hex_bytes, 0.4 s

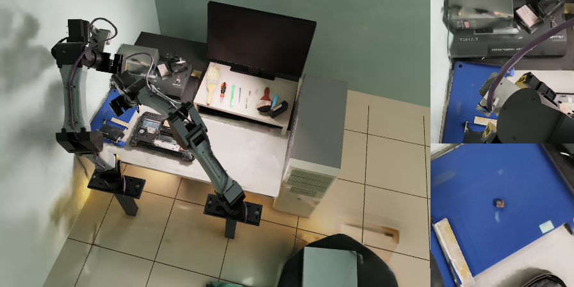R -353 1167 880, -37 83 42, 75 0 66, 93. L -365 909 854, 16 78 60, 97 -2 -23, 94. Camera 1284, 0 86 51, 100 0 0

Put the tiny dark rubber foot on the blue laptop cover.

7FB80080080080080000F800800800800800800000
